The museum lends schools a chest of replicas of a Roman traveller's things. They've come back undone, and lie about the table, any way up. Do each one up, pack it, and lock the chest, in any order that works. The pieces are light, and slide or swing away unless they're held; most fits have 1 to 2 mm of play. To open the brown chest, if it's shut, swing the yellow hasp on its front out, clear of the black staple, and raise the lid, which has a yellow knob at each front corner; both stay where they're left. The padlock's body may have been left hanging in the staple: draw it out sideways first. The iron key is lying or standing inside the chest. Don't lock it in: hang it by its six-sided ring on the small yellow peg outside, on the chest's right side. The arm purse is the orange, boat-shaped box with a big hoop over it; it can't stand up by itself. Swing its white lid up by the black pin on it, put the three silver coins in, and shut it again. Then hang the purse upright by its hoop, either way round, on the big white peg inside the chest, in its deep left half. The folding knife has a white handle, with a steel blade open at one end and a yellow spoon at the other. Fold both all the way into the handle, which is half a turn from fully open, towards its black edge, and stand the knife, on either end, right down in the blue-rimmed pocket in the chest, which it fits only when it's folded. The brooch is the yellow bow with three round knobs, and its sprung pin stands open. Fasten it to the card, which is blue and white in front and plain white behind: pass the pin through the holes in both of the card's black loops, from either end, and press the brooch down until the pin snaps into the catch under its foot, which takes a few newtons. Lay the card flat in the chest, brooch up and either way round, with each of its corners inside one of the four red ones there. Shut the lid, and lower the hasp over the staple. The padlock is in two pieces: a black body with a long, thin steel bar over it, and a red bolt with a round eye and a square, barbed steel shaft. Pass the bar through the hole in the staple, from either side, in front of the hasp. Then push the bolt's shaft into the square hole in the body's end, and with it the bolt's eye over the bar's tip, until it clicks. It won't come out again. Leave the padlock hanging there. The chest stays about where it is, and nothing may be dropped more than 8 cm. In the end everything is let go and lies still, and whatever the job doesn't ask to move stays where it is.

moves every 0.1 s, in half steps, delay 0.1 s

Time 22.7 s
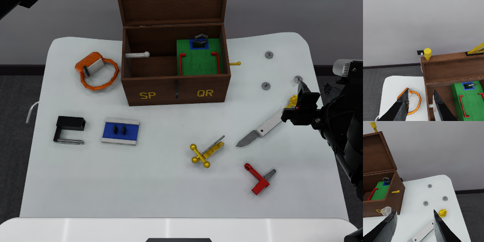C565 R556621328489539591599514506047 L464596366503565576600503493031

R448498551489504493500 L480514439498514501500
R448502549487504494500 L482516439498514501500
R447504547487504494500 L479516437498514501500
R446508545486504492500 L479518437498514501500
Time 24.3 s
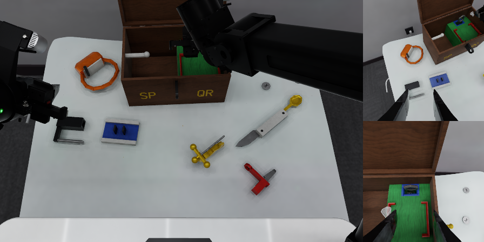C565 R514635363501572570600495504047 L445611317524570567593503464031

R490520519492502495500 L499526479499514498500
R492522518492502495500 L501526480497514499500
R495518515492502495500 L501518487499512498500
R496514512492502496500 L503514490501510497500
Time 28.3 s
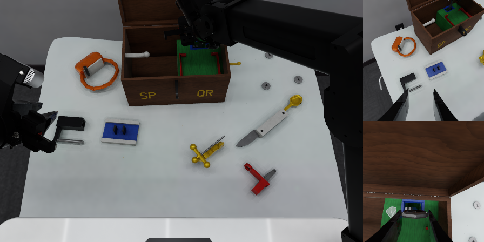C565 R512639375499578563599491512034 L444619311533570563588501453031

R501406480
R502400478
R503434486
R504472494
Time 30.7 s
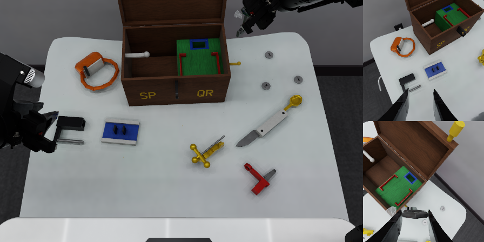C565 R534612360459579546562487577033 L444619311533570563588501453031

R527540488503446501490
R527552488501446502490
R525562487501448502490
R518568485501448502490
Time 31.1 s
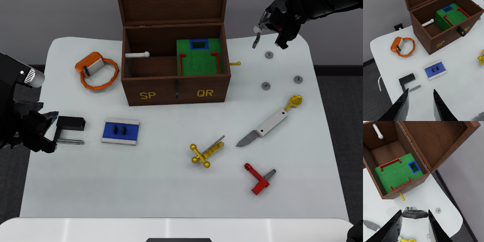C565 R542621359449579534538485591033 L444619311533570563588501453031

R513568484501448504490
R503544486500464506490
R495544487500466506490
R488550490502466506490
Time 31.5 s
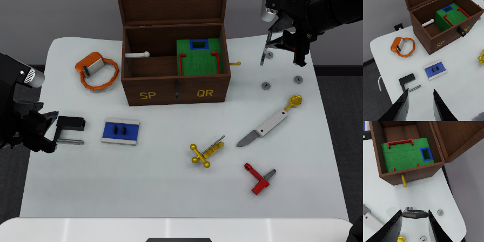C565 R546632357444580522515484598033 L444619311533570563588501453031

R490554489500468504490
R483540489498474507490
R473528491499478509490
R471522490499482509490
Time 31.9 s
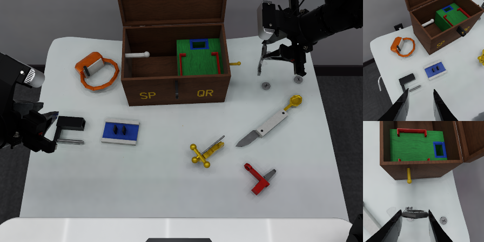C565 R545642356442581512500485599033 L444619311533570563588501453031

R471516491499484509490
R476512494499486509490
R479512495499488509490
R478510493498490507490
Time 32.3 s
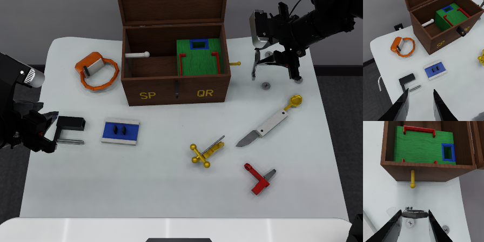C565 R543646356442581508493484599033 L444619311533570563588501453031

R478508493498492507490
R479508495498492507490
R483508495498492507490
R485502495498494507490
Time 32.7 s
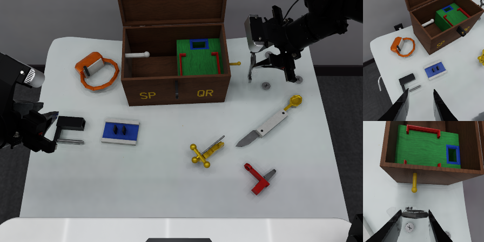C565 R541648356441581506489485598033 L444619311533570563588501453031

R487498494499496509490
R488496496499496509490
R490496495498496507490
R489496493496498508490
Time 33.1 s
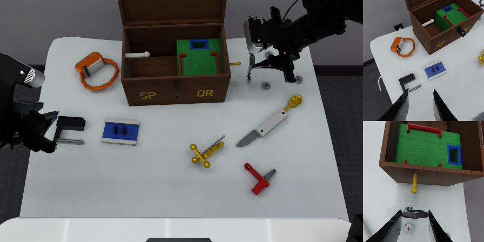C565 R541648356441581506488484598033 L444619311533570563588501453031

R489496493496498508490
R489496493496498508490
R489496493496498508490
R489496493496498508490
R489498493496498508490
R491498493496498508490
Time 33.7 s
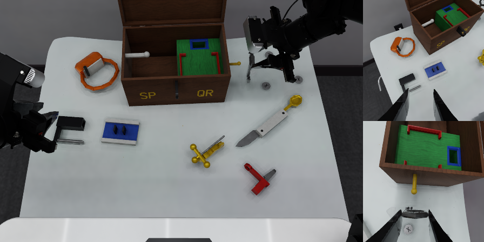C565 R540648356440580506488484598033 L444619311533570563588501453031

R494498496
R496498495
R497500497
R497500497
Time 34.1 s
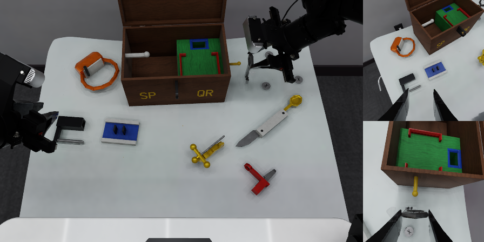C565 R540648355439579505488485598033 L444619311533570563588501453031

R497498497
R497498497
R497498497
R497498497
R497498497
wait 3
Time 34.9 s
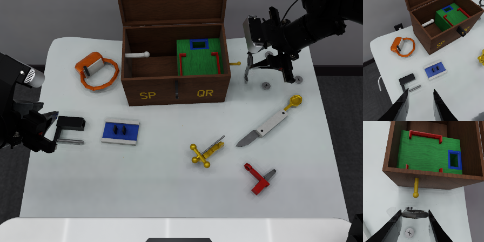C565 R539647355438579505488485598033 L444619311533570563588501453031

hold
R487502499503500501490
R474502499506500504490
R466502500508498504490
R465494504508500505490
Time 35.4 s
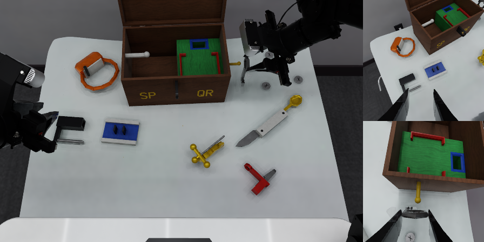C565 R536649354437578505487483598033 L444619311533570563588501453031

R478492504506500504490
R482492502
R482494502
R480494503
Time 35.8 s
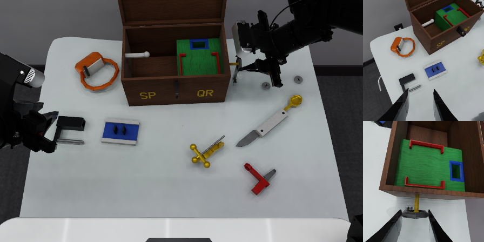C565 R532649354436576506487482597033 L444619311533570563588501453031

R484496502
R488502502
R491506503
R493508505
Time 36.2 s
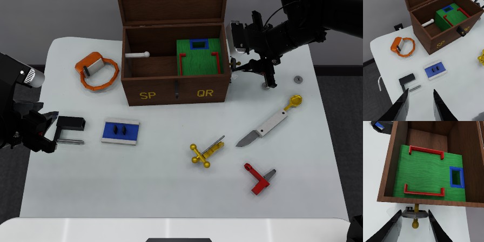C565 R529649354435576506487481597033 L444619311533570563588501453031

R497506503
R499504503
hold
hold
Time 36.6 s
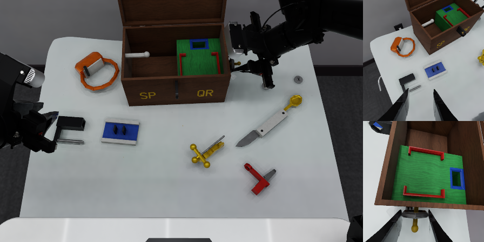C565 R529650354435576506487481597033 L444619311533570563588501453031

hold
R501502502501502497515
R501502502501502497515
R501502502502500499511
hold
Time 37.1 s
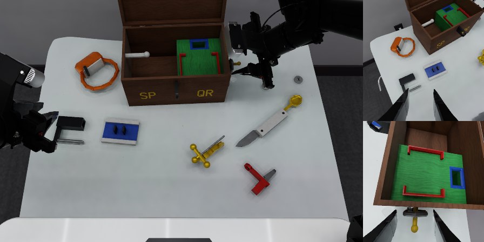C565 R529650354436576507488481597047 L444619311533570563588501453031

hold
hold
hold
R520476497
R540452494
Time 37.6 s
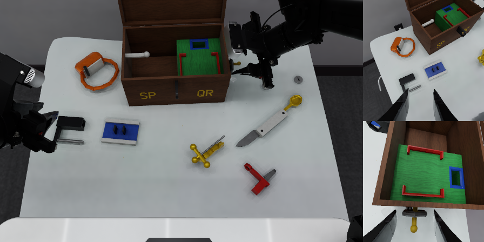C565 R530650354436576507487481597047 L444619311533570563588501453031

R562444488500494494500
R566452482500484487500
R549474478497484486500
R553502470496480482500
